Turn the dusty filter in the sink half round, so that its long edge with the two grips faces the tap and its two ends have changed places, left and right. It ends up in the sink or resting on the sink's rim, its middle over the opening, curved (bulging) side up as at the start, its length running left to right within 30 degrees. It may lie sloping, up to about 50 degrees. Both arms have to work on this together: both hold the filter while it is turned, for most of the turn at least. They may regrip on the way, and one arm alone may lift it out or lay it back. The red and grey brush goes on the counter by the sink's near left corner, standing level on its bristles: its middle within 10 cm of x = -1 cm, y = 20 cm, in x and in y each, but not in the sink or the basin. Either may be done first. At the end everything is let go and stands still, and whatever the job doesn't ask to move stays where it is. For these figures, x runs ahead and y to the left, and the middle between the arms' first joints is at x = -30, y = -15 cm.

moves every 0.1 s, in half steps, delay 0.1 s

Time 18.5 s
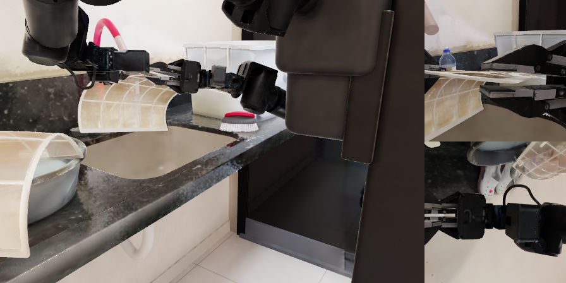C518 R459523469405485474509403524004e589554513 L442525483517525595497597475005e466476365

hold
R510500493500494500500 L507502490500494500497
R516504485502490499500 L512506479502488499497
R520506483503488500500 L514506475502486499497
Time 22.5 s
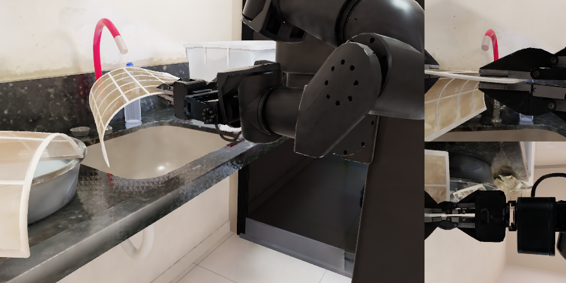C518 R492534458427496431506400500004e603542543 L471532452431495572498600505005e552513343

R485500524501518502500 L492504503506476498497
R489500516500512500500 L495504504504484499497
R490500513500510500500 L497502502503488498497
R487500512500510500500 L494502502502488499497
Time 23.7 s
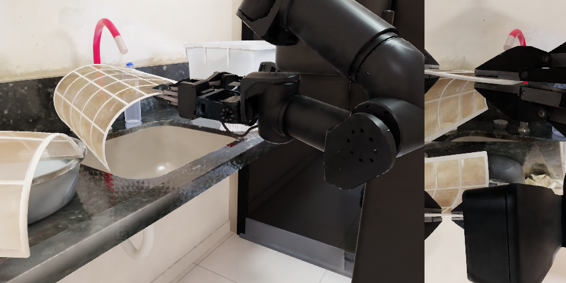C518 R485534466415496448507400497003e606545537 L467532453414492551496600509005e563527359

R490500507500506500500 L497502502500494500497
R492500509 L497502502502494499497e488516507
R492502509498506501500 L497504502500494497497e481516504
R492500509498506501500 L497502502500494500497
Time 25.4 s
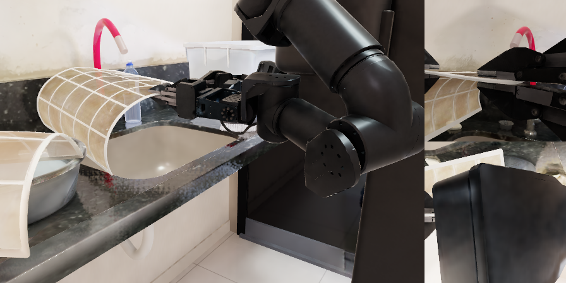C518 R481533468412499453503400496003e604546536 L465533454413493550499599512005e553528356

R499476498508484494497 L516484491504534502500
R503474500508482494497 L518482491504532502500
R502480503508488497497 L515488494503522500500
R502484503507492500497 L516490495501516502500
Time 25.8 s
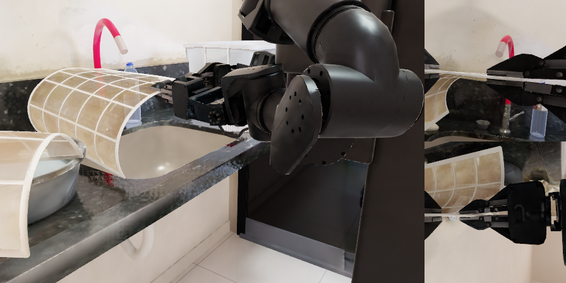C518 R481530467417505444499400493003e600544540 L468531452424491565502599515005e541517342

R505488504506490498497 L519494496503514500500
R506488505506490498497 L519494499504514502500
R505490506506492498497 L517494500504512502500
R505490504504492499497 L516496498503512500500
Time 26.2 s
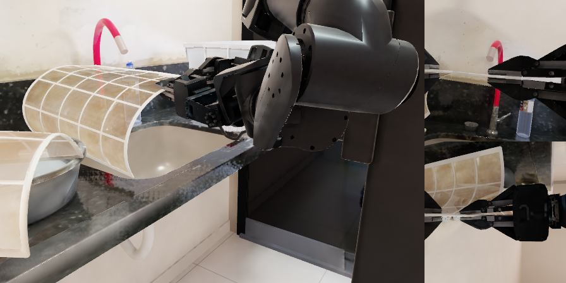C518 R483527467422508439498401490003e598542544 L471529452431489571502598518005e536508338

R504492502504494499497 L515496496502510499500
R502494503504494499497 L513498498502508499500e501478492
R502494503504494499497 L512498499503508500500e506484495
R502494503504496499497 L510498497503506500500
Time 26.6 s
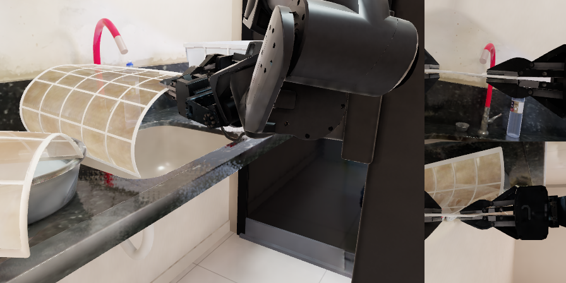C518 R484526467425510435497401488003e596540547 L473528451435487575504598520005e534503336

R502496503503496498497 L510500497501506502500
R504496505503496498497 L510500497501506502500
R504496505504496499497 L510500497503506500500
R502496503504496499497 L510500497502506499500
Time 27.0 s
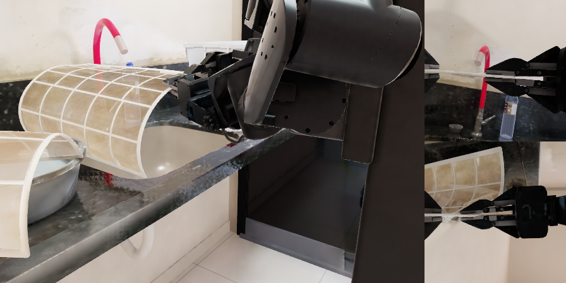C518 R485525467428512432496401486003e595538549 L476528451439485578504597522005e534501335

R502496503503494498497 L510500497500506500500
R505494504503494498497 L510500497501506502500e508488497
R505494504504496499497 L510500497503506500500e509490498
R504496502504496499497 L508500497503506500500
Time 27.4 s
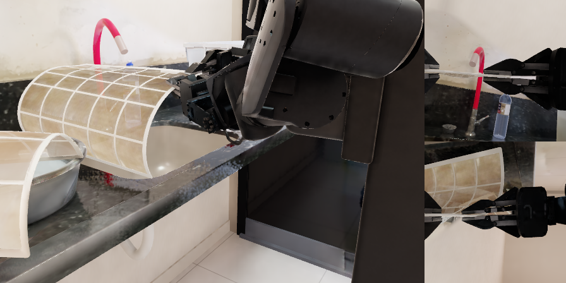C518 R486525467430515430495401485003e594537550 L478527451442484580505597523005e533499334

L503500498
hold
L500502497
L500502497
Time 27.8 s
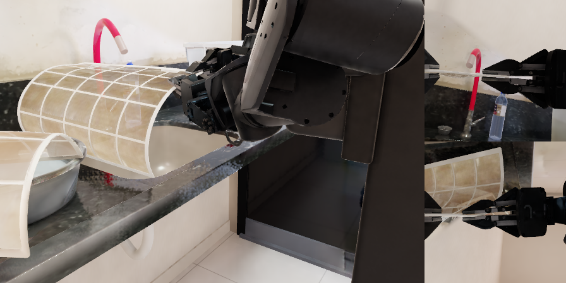C518 R486524467431516429495402483003e593537551 L478527451444483581505597524005e533498334

L499502498
hold
hold
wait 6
R498498501 L503502488497500500540
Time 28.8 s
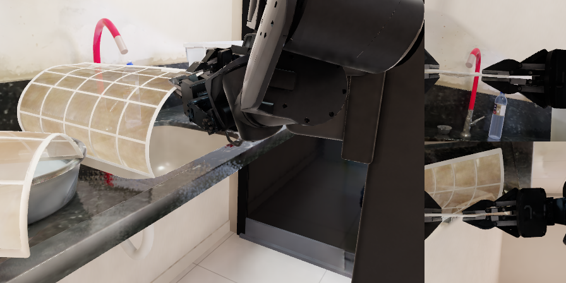C518 R487524467431516429495402483003e593536551 L479527451445483581505597524005e533497334

R497498502498502501497 L511504477496500498540
R498496501 L518506474496500498540
R500496500496502501497 L519504476496502498540
R500496500 L517504480494502499540
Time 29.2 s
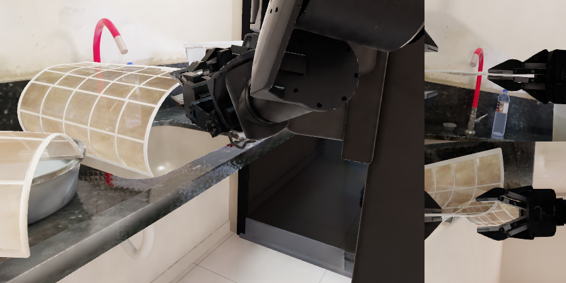C518 R486524467431515430495401484003e594536551 L480528446444485581505597522052e535491333

R503498500494502499497 L520494483500504500536e522468499
R504500502493502500497 L521484485506508501521e517470500
R506502501491502502497 L518482484507510502509
R504504502493502500497 L517486482507510502500
